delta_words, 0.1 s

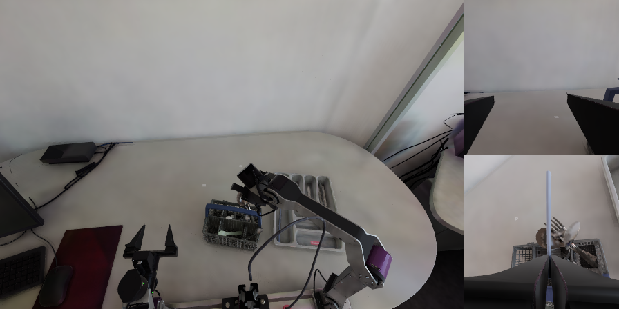R 47 661 374, -24 87 43, 90 36 -23, 3. L -269 683 271, -3 -3 100, 100 2 3, 87. Camera 906, -1 75 66, 100 2 0

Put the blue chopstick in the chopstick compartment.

R right 34 down 10 away 7 tipaway 2 tipright 3 close 3
